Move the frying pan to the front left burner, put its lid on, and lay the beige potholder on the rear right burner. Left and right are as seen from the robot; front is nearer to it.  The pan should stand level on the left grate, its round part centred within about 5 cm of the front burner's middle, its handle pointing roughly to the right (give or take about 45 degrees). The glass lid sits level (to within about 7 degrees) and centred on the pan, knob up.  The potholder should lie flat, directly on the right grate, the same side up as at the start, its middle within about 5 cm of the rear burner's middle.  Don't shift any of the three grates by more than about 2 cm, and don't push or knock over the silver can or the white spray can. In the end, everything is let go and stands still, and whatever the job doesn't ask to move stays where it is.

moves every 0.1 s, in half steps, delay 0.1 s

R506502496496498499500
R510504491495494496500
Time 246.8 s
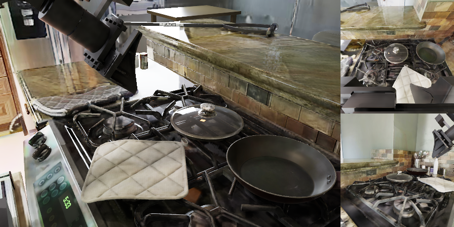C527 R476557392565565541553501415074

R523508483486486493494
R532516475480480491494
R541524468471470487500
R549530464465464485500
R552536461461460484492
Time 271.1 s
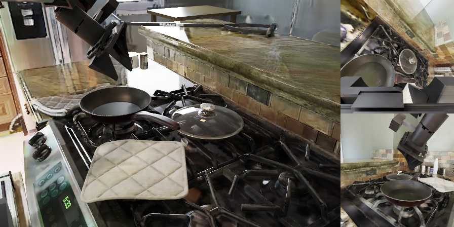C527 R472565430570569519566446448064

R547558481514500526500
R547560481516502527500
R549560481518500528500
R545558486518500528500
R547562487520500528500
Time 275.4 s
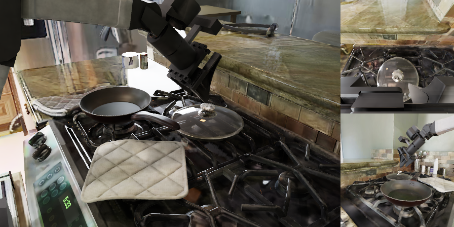C527 R516575420560569539555500416064

R502492501
R502492501
R502494501
R505500504
R511508506
R519528511
R524544515
R521552512
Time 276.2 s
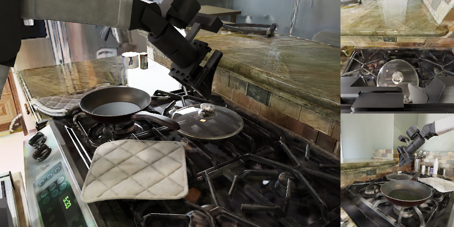C527 R518574421563566540555500416064

R518560510495500507500
R518552510496500505500
R518542510
R516540510
R516538508
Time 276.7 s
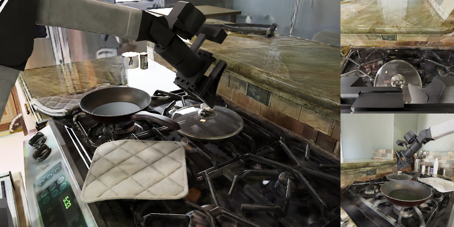C527 R521581423562568540555500416064

R514530507
R514526507
R516526508
R518528510
R516524508
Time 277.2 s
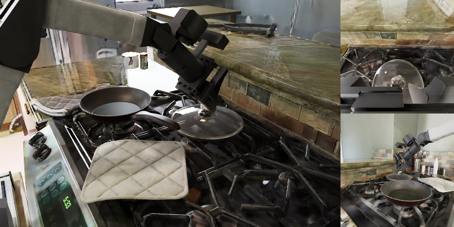C527 R522584423561568540555500416064

R514518507
R513510507
R513508507
R513508507
R513508507
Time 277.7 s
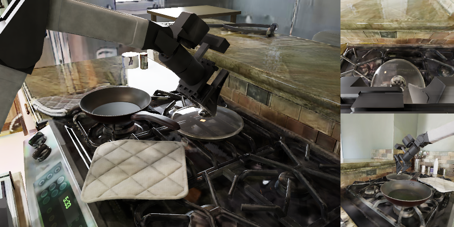C527 R522586423561569539555500416064

R511508506
R508504503
R504500501
hold
hold
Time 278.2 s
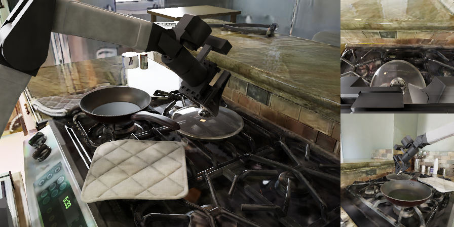C527 R523587424561569539555500416064

hold
hold
R501500498500500500460
R501500498500500500460
R501500498500500500460
R500500500500500500465
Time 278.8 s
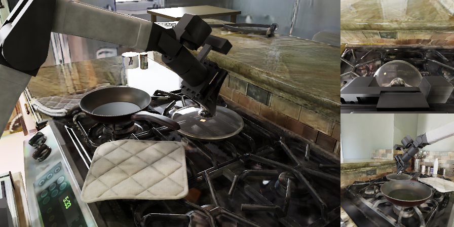C527 R524587424561569539554499416036

R500502500500500500465
R500500500500500500465
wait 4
R500494500
R501484503
R504464506
R507444509
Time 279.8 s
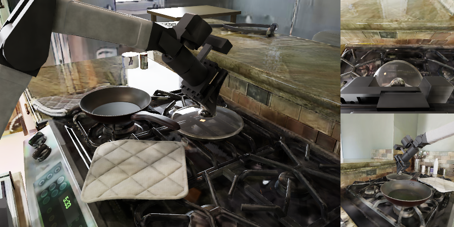C527 R523587424560570539554499416036

R514416515
R520390520505500491490
R516368531509498486490
R508358537510496482490
R483370543510492484490
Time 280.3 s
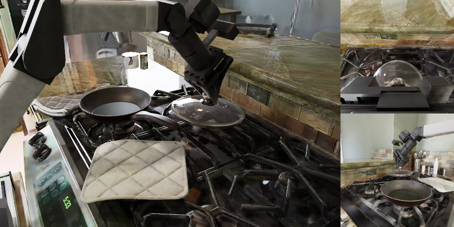C527 R525577425557574536554500416036

R458386551508488488490
R432416554507482492490
R417436553507480492490
R414446538506482494490
R404436519506484494490
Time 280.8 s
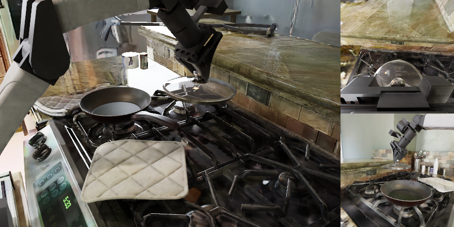C527 R515569433552575540561499421036

R402418514511484487490
R395412509514484486490
R419416507513488488490
R419430507510488489490
R415446506510486491490
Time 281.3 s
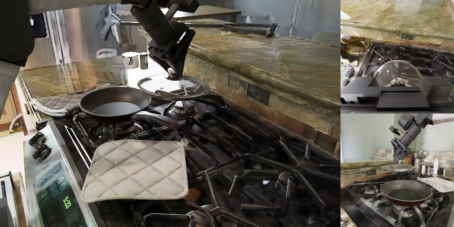C527 R500565436550574545568499426036

R399458502506484494490
R421450506509486493490
R423450509512488489490
R421456508512488489490
R409464506509486493490
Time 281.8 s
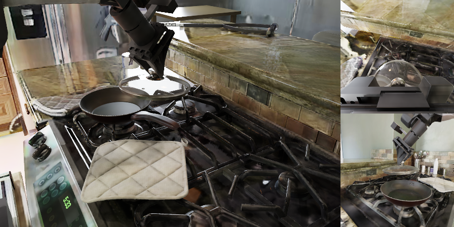C527 R488567437546575548573499432036

R425462507511488493490
R440464506511492493490
R450466503511494493490
R451468502511494493490
R454468505511494493490
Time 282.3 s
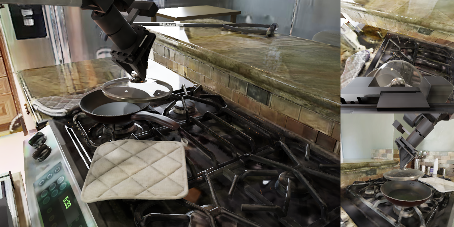C527 R476570439542575551578499437036

R459464502511496493490
R468460501512498491490
R470460500512498491490
R471460498512498491490
R471462498511498493490
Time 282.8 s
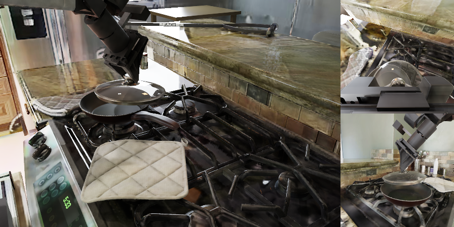C527 R472572440540575552580499440036

R470464500511498493490
R475462499511498493490
R479458499511498493490
R482454498513500492490
R484454497513500492490
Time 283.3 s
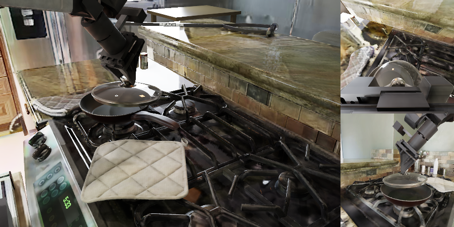C527 R469573441539576552580499441036

R484454497511500493490
R484454497511500493490
R486458497511500493490
R491470497508500496490
R496488499
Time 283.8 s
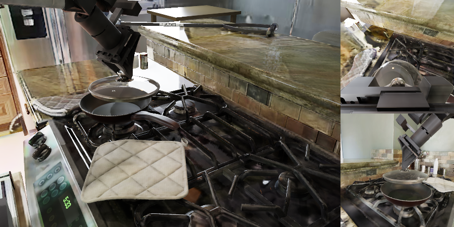C527 R468568440541572556581500441036

hold
R502508501
R502508501
R502508501
R502506501
R502506501
R502506501
R502506501
R502506501
R502506501
R502506501
R502504501
R502504501
R501504503
R502504501
hold
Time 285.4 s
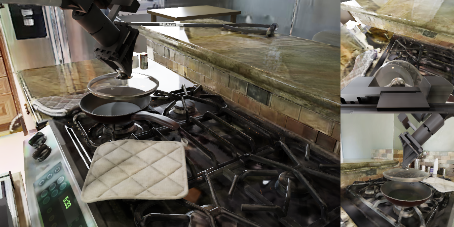C527 R467567440542571556580500441036

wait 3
R490504505
R482510508
R468526512
R459536513
R461532507
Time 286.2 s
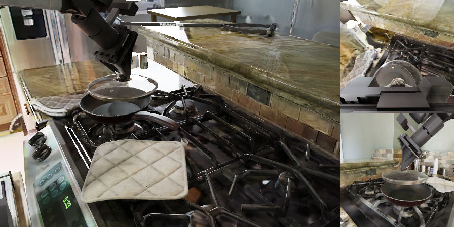C527 R465570442541571557581500441036

R476524502
R490516499
R493514495
R491512495
R491510497
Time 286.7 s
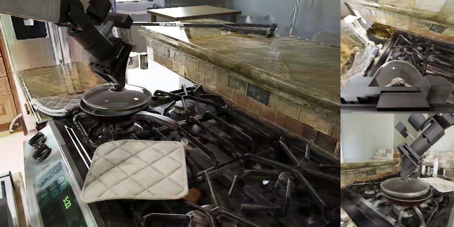C527 R462577443541572556581500442036

R490512492
R490514492
R489518490
R487518489
R486518486
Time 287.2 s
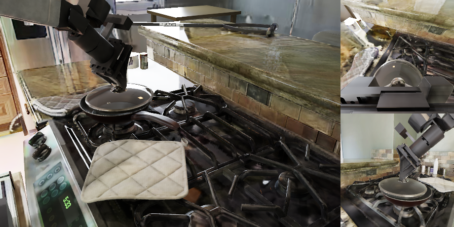C527 R463578445543570558581499441036

R484518486
R484518486495500502490
R486518486494500504490
R486518486494500504490
R487516489494500504490
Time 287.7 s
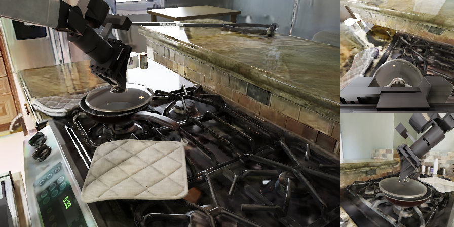C527 R462578444543569558581499441036

R489514490
R494510494
R497508497
R499506497
R498504499
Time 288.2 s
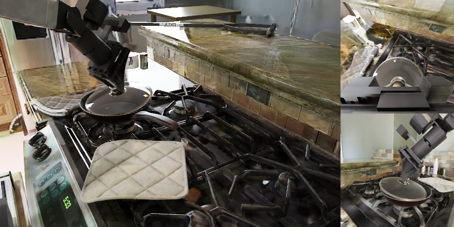C527 R461580443542571557581499441036

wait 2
R500504500500500500523
R500504500500500500523
R500504500500500500522
R501496503
R502492505
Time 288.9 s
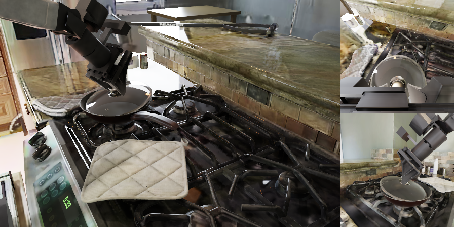C527 R460581442542572555580499440058

R502492505
R502492505
R502494505
R502494505
R503494503
R501496503
R501496503
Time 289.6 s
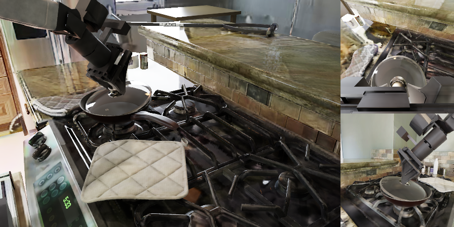C527 R460581443542571556580499440058

R502496501
R502496501
R502496501
R502496501
R502496501
hold
R502496501
R502496501
hold
R502496501
hold
R502496501
R502496501
hold
hold
R502496501
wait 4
R497492497
R493484491
R487472476503502503500
R481460464507504505500
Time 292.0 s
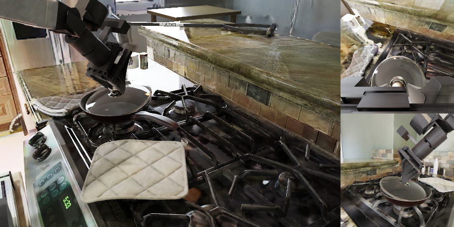C527 R460579441542572556581499441058

R480458448514510507500
R479470433519516513500
R480502414522522523495
R482524409524526528495
R481534410527528533500
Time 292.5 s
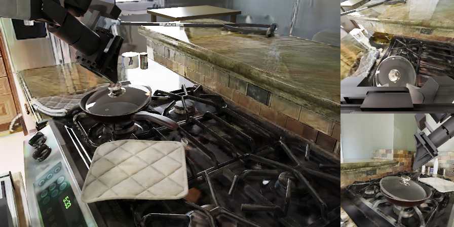C527 R458568431546564562576508435053

R480532414530526534500
R479530416532526535500
R476530417534524535500
R475530421534524535494
R474532425534522535494
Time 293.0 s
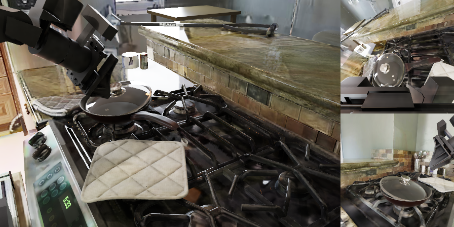C527 R458568411551555566558534426050

R473532427536522536500
R473534427536520536500
R472536429538520537500
R471538432538518537500
R468546435540516537500
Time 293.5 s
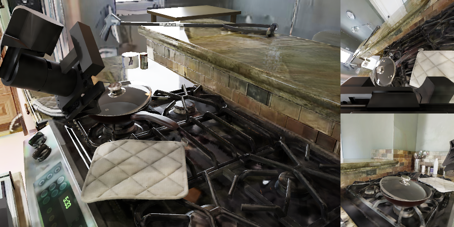C527 R458568393559546566536558427047

R467548437542514538500
R466548439542514538500
R468546442545512535500
R469542444546512531500
R469540444545510529500
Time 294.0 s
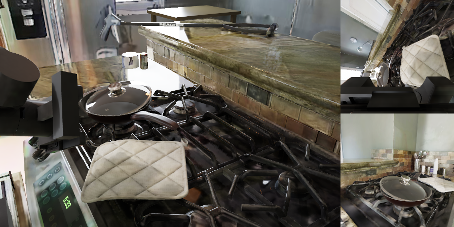C527 R457574375566541563510579439047

R473534446544510524500
R478534443544512520500
R483530441540512512500
R489526437534514506500
R499530442522512497500
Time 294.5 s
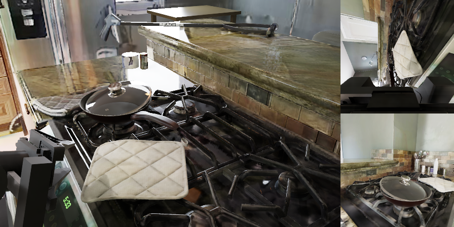C527 R453580361568537564479593469047

R505534451510508489500
R503530469505506491500
R502530484505504493500
R501530492
R498532499508502501500
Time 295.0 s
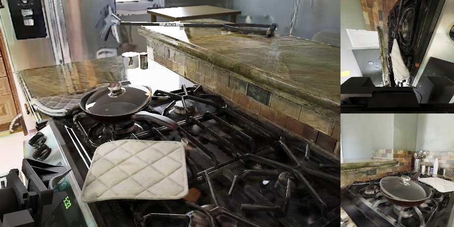C527 R454587351573531561479595476047

R494530506511502506500
R490528511513502507500
R489528513513502507500
R490528516513502507500
R490528516513502507500
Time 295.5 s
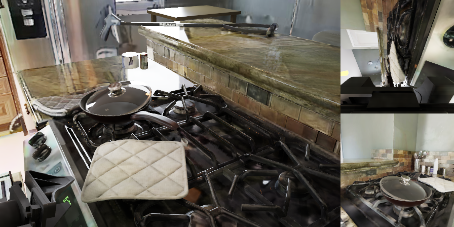C527 R455591350573531561481595475047

R490524518514502507500
R487518519516502510500
R486512521514502509500
R487510519514502509500
R487510519514502509500
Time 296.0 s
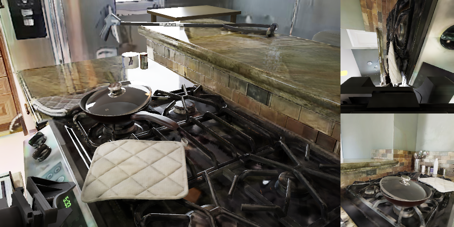C527 R455593350574530561481595476047

R488508517512502508500
R488508517512500508500
R491506514511500506500
R495504507508500503500
R496502505
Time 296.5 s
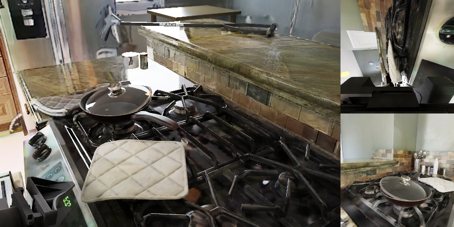C527 R454594351573530562478595480047

hold
hold
hold
R503504503
R508506507
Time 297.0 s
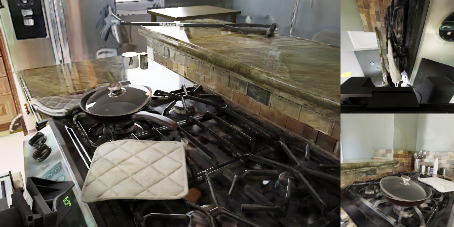C527 R454594352573529562478596481047

R516508514
R522504523
R524500528507502509500
R522498529514504514500
R515498522515506516500
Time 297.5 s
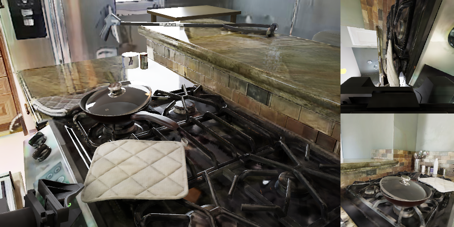C527 R458597354574528561485596474047

R512500519515506518500
R512504513509506516500
R515504512506504513500
R515506512505504510500
R510506508503504510500
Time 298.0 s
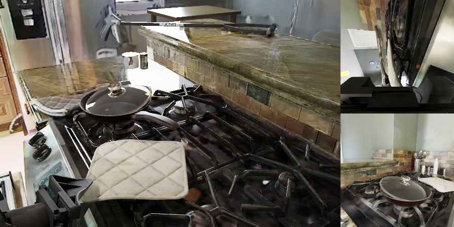C527 R461597357573527562482596479047

R508508507504504512500
R512510508501504509500
R511508506500504506500
R505508504503504510500
R504506501501504509500
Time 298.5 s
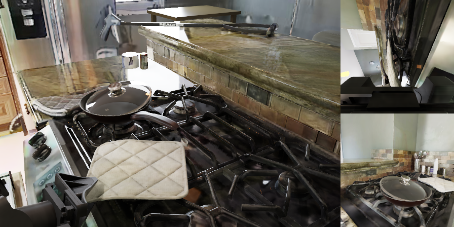C527 R462597359573528562479596481047

R504506499500502506500
R504504499
R504504499
R504502499
R503502497
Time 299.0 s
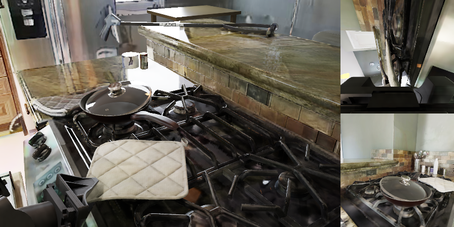C527 R462598359573529562477596482047

hold
R503498497
R503498497
R503498497
R503498497
R503496499
R503496497
R503496497
R503496497
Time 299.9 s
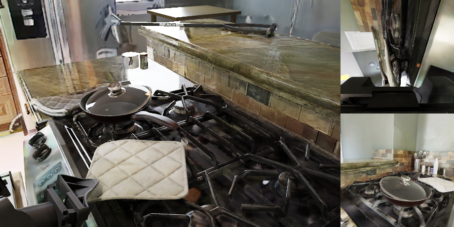C527 R462599359573530562476595482047

hold
hold
hold
R500498500499500497460
R500500500499500497460
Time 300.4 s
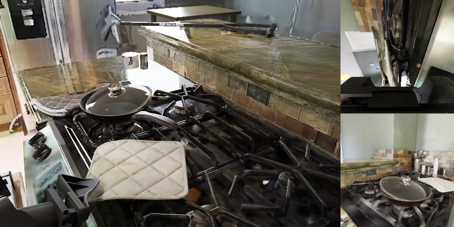C527 R462598359573530562476595482039

R500500500499500497469
R501506498497504501483
R501510498496504505484
R501510498498504506484
R499512497498504506490
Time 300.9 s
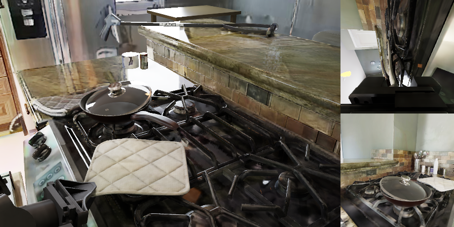C527 R463596359573527563480596482017

R499512497498504506490
R499512497498504506490
R499512497498504506490
R499512497498504506490
R501510498498504506490
R501510498498504506490
R500510500499504504490
R501510498
R501510498
R501508498
R501508498
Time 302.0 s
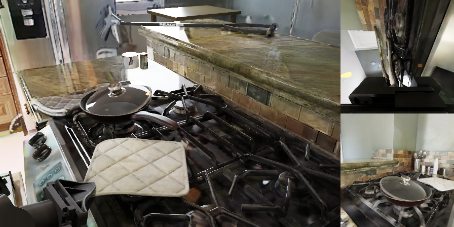C527 R462597360573527563479596483017

R501508498
R501506498
R501506498
R501498496
R501488496500502500490
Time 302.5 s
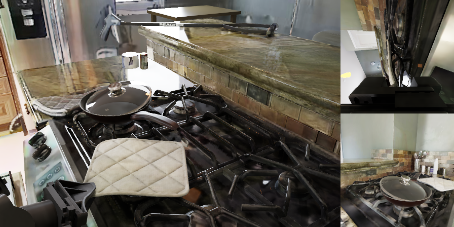C527 R462597360573527563479596483017

R503466492502502494490
R504448489505500491490
R512426483509500486490
R522404474512498479490
R537396460513498475490
